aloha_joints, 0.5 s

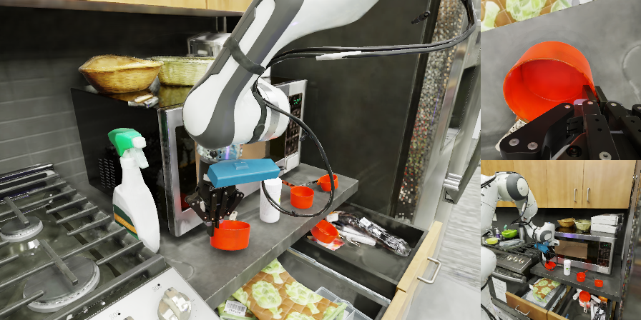R joints 8 28 0 -119 14 149 9, 586 99 59, 1 12 -99, 21 97 12, 5. Camera 147 451 451, 66 -65 -38, -70 -71 1
[0.136, 0.485, 0.008, -2.080, 0.240, 2.606, 0.149, 0.06]

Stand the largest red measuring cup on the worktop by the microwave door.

[0.137, 0.485, 0.008, -2.083, 0.239, 2.615, 0.149, 0.05]
